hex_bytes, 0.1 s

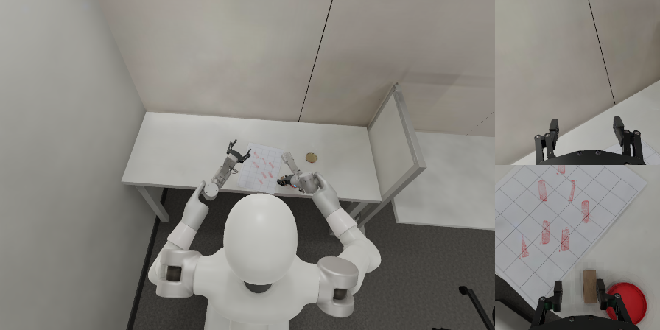R 212 1221 664, -29 81 51, 87 0 49, 43. L -6 1004 712, 50 -9 86, 85 25 -47, 71. Camera 1286, 2 85 52, 100 -2 0

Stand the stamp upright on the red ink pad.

7DF81A8138008008005F8800800800800800800000
